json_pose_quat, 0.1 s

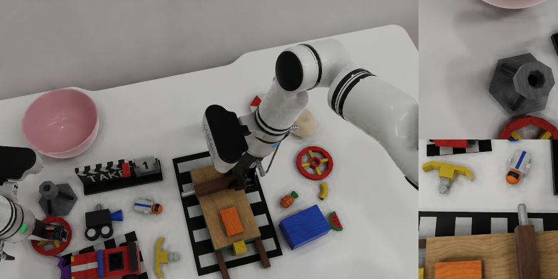R 401 -52 50, -1 26 -96, 100 6 0, 18. L 384 299 26, 12 -5 -99, -33 -94 1, 32. Camera 111 68 804, 45 -11 -89, -25 -97 0
{"right": {"position": [0.401, -0.052, 0.050], "rotation": [0.097, -0.681, -0.720, -0.091], "gripper": 0.018}, "left": {"position": [0.384, 0.299, 0.026], "rotation": [0.014, 0.983, -0.169, 0.064], "gripper": 0.032}}

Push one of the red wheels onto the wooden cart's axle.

{"right": {"rotation": [0.096, -0.681, -0.720, -0.091], "gripper": 0.000}, "left": {"position": [0.387, 0.299, 0.020], "rotation": [0.013, 0.983, -0.170, 0.065]}}
